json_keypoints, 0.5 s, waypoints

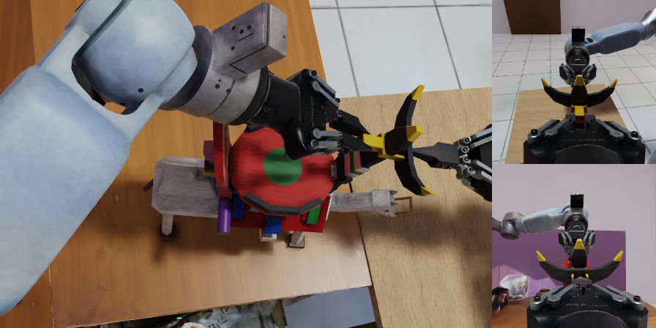R 517 -84 296, 9 99 12, 100 -9 -1, 0. L 521 -16 316, -7 -84 -54, -100 8 1, 13. Camera 294 213 872, 34 -16 -93, -6 -99 14
{"right": {"points": [506.1, -202.7, 280.7, 506.7, -83.3, 295.8, 526.6, -85.0, 295.5]}, "left": {"points": [529.8, 84.9, 380.7, 504.8, -14.6, 316.3, 538.2, -17.2, 316.1]}}

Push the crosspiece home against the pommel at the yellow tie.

{"right": {"points": [507.5, -189.2, 284.7, 507.6, -69.7, 299.7, 527.6, -71.4, 299.5]}, "left": {"points": [529.8, 85.2, 380.8, 511.7, -15.0, 316.4, 531.7, -16.5, 316.3]}}
